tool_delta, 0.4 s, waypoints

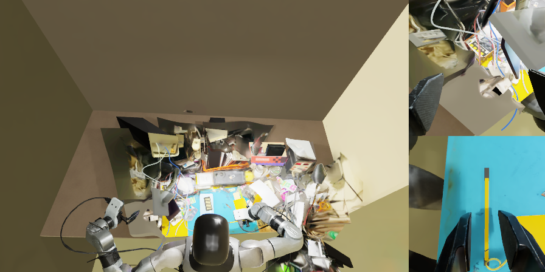R 178 1196 265, -46 88 -10, -15 3 99, 25. L -318 971 270, 44 59 67, 86 -6 -51, 82. Camera 1229, 0 84 55, 100 0 0

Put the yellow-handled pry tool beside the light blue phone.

R494504494498498500499 L500500500
